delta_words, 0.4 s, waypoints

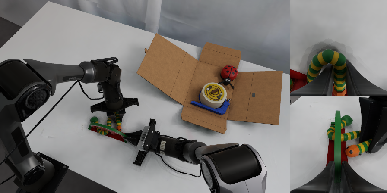R -61 712 238, -88 35 32, 34 -1 94, 8. L -102 715 314, 4 97 -25, 98 0 19, 15. Camera 732, 0 87 49, 100 0 0

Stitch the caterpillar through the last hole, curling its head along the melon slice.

R tipaway 0 close 8 L right 4 up 2 near 9 cw 7 close 15
